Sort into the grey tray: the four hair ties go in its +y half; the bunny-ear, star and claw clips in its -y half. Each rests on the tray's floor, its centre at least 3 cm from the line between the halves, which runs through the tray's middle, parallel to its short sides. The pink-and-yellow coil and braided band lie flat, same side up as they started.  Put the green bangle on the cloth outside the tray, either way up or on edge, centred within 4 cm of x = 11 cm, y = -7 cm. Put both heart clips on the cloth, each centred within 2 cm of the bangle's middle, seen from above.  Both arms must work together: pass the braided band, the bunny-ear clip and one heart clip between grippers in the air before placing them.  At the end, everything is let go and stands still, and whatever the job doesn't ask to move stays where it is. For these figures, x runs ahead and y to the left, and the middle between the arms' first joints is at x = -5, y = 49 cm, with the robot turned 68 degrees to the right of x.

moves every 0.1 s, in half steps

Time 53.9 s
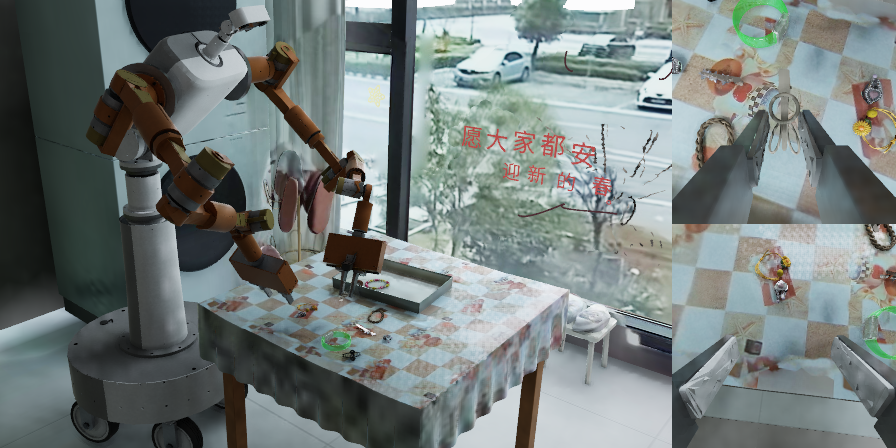C520 R467701651530585544582501443060e433601544 L516709674482584449405499531018e513650793

L784502654502442499500e541508628
L752498668501448497500e531502618
L695492650501458497500e521498596
L618494598502474499500e512496557
L541496537500490500500e503498520
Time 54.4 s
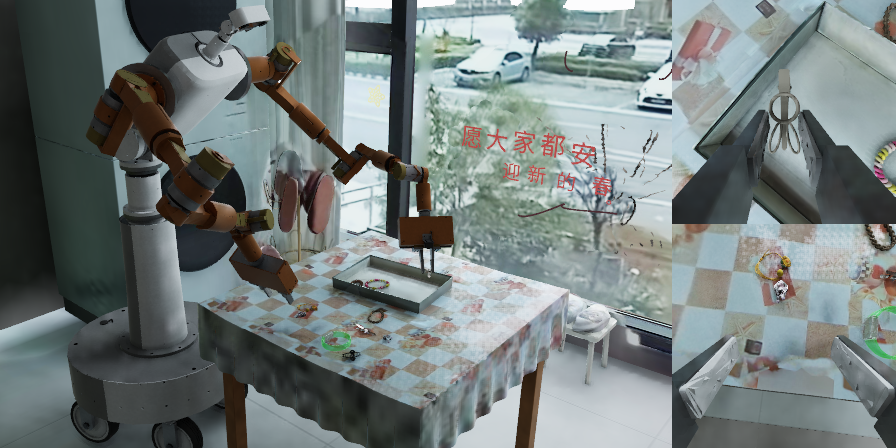C520 R467701651530585544582501443060e433601544 L568708708503585447400500493018e520650818

L504500505
hold
hold
hold
L499508498
L497518499
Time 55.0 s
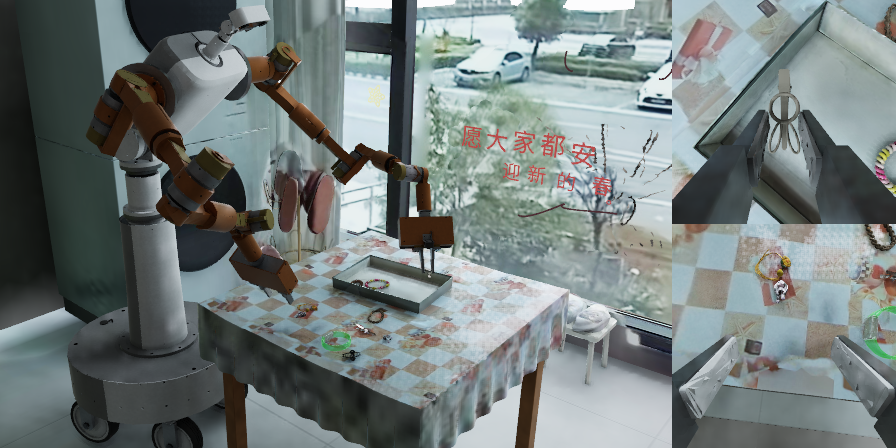C520 R467701651530585544582501443060e433601544 L568709708503585447400500493018e520651818

L495522498
L495522498
L497522499
L497522499
L497522499
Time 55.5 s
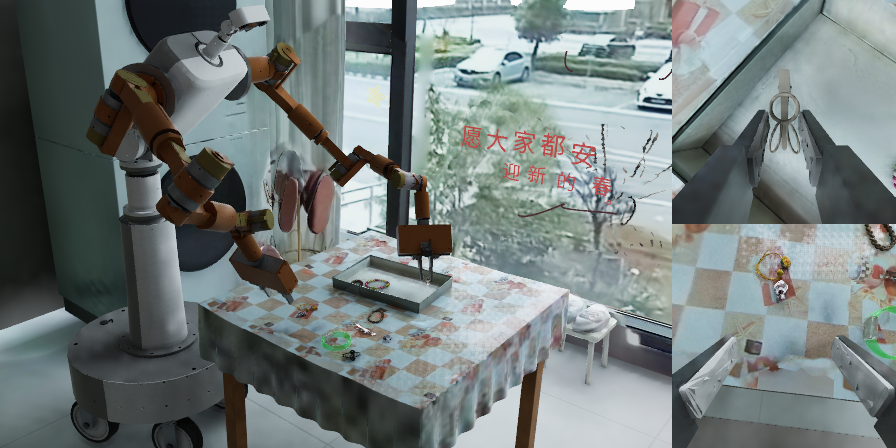C520 R467701651530585544582501443060e433601544 L567715708503585447400499493018e518652817

L497522499
L498520501
L500518500
L500514500
L500510500
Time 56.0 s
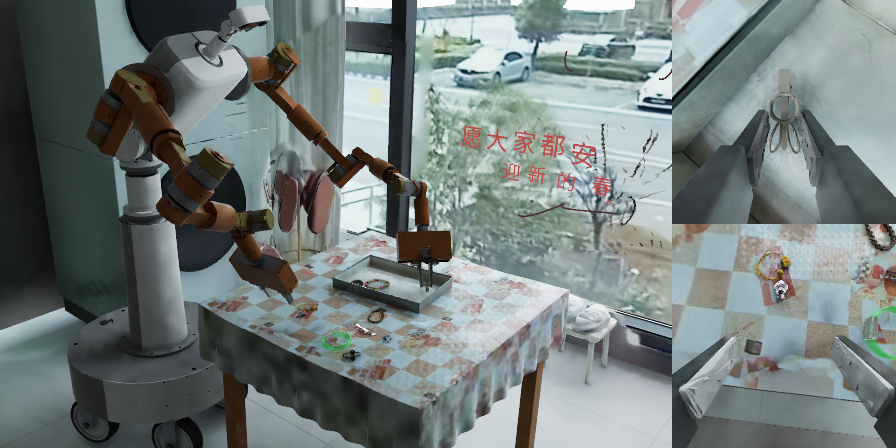C520 R467701651530585544582501443060e433601544 L567720708504585447400500493018e517653816

L499508498
L499506498
L500502500500500500514
L498500501500500500514
hold
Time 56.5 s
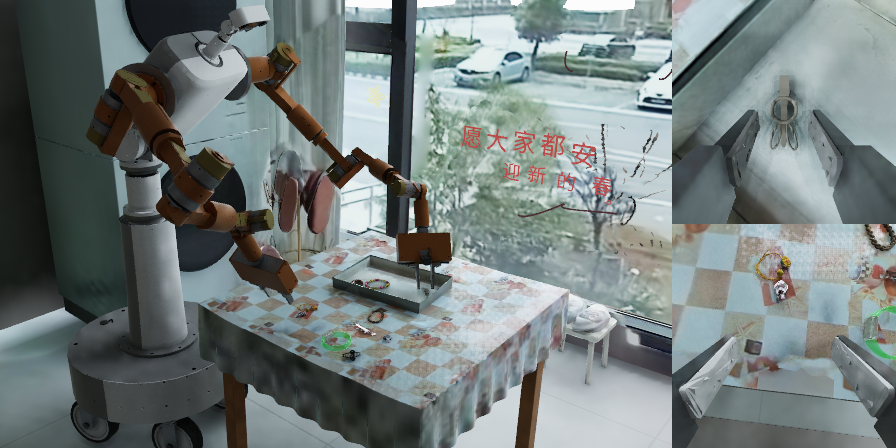C520 R467701651530585544582501443060e433601544 L566721708503585447400499493032e516653816

hold
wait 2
L500490500
L500480500
L502476499
L503476501
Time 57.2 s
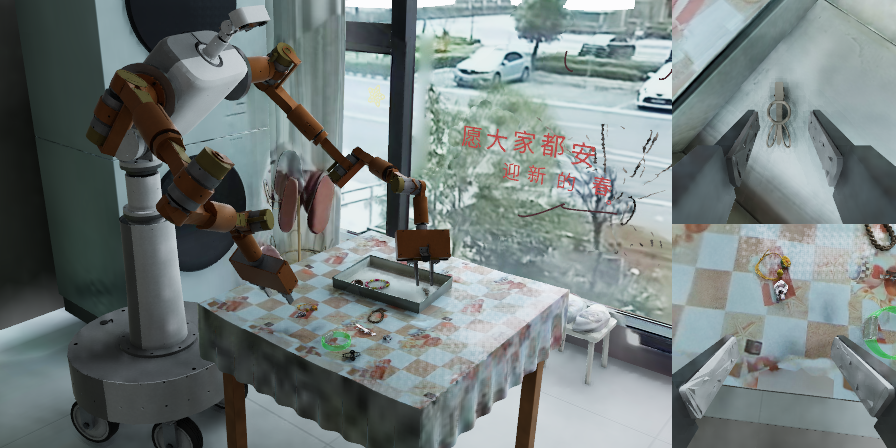C520 R467701651530585544582501443060e433601544 L566718707503585447400499493032e517653816

L502472499
L500474500
L500474500
L501474502
L502474499500500500524
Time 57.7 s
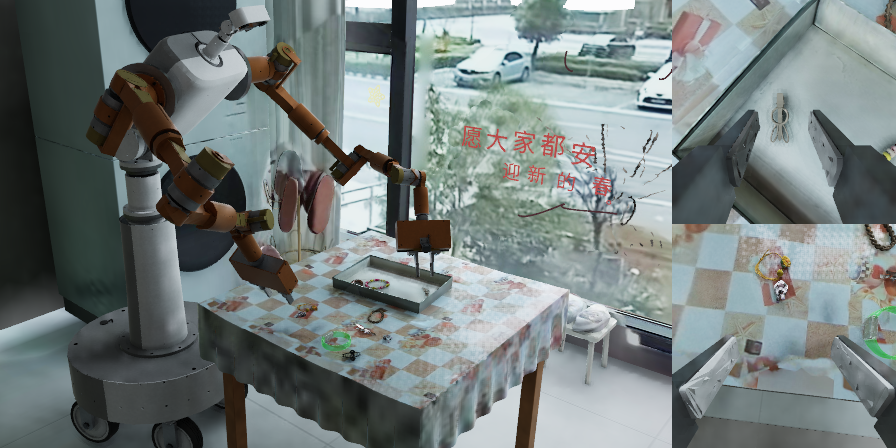C520 R467701651530585544582501443060e433601544 L566711708503585447400499493041e519652818

L502474499500500500524
L500484500
hold
hold
hold
L457508450500508500500e494502464
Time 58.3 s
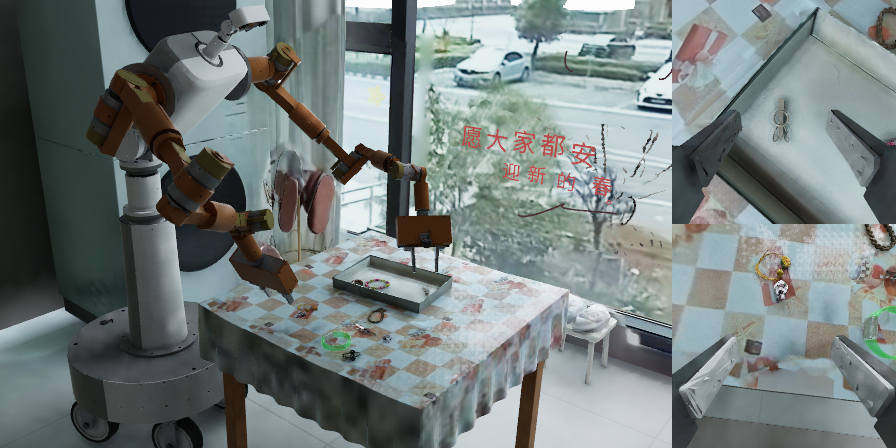C520 R467701651530585544582501443060e433601544 L566707707503585447400499493056e520651818

L358518344501528502500e475502386
L280510279498542501500e456494333
L312494322497534499500e458490364
L419492427499514498500e479492442
L489498487
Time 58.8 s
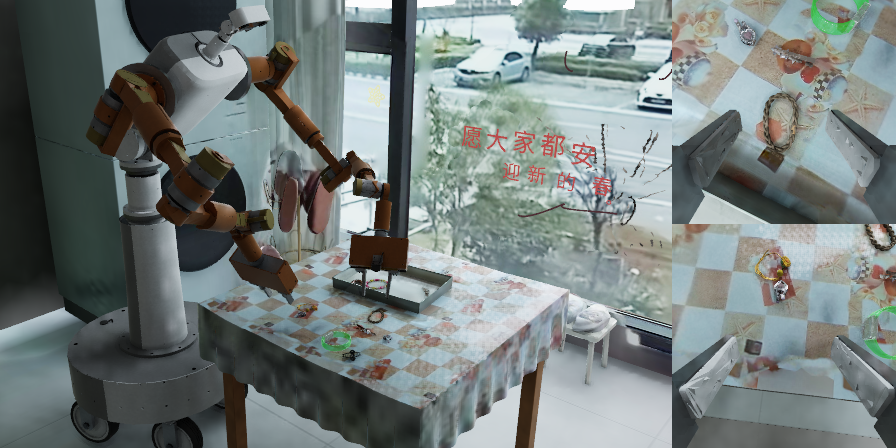C520 R467701651530585544582501443060e433601544 L528709670490585448402500517056e512650790

hold
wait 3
L501504502
L501506502
L498508501
L498506501
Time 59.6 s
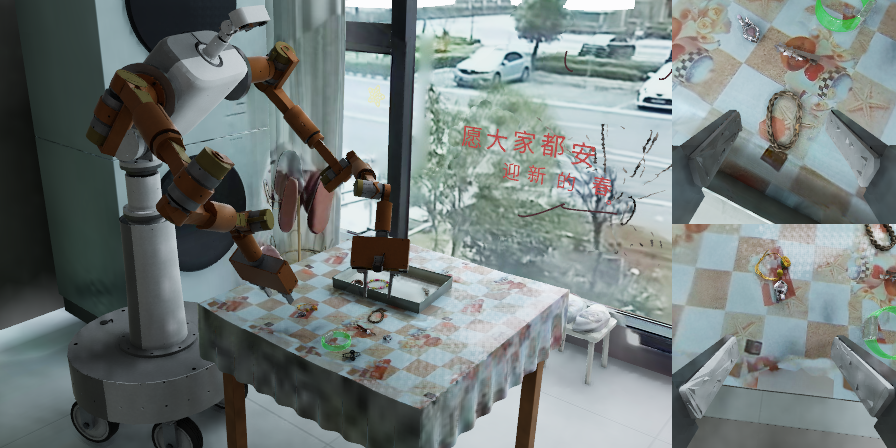C520 R467701651530585544582501443060e433601544 L529710671491585448401500517056e512650790

L500506500
L500506500
L500504500
L500504500
L500504500
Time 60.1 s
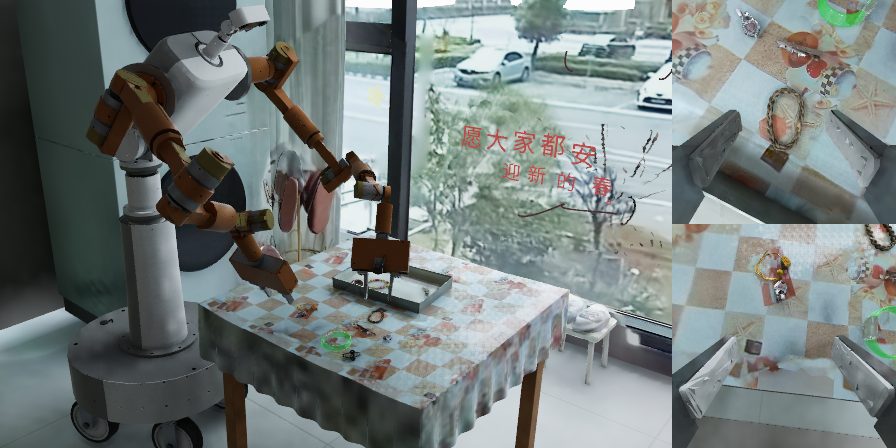C520 R467701651530585544582501443060e433601544 L529711671491585448401500517056e512650790

L498504501
L498504501
L500506500
L499504498
L499504498
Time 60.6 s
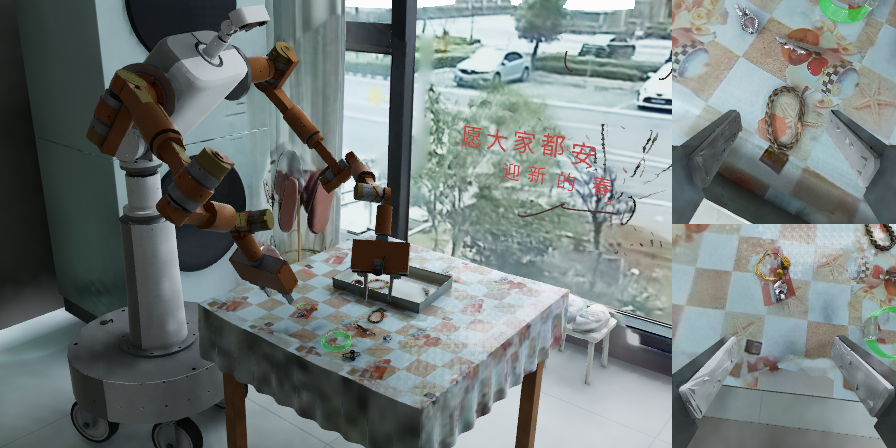C520 R467701651530585544582501443060e433601544 L529713671491585448401500517056e511650790

L500504500
L498504501
L498506501
hold
hold
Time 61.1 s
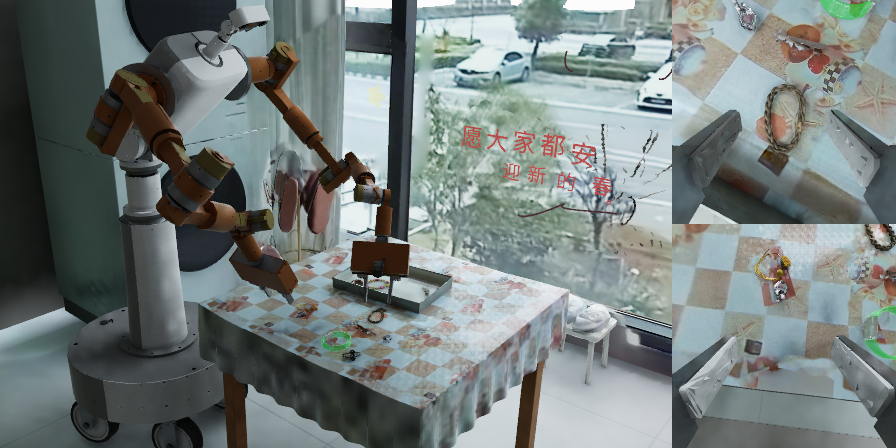C520 R467701651530585544582501443060e433601544 L529714671491585448401500517056e511651790

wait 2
L500508500
L500518500500504500500
L499522503
L500522500498504501500
L500520500
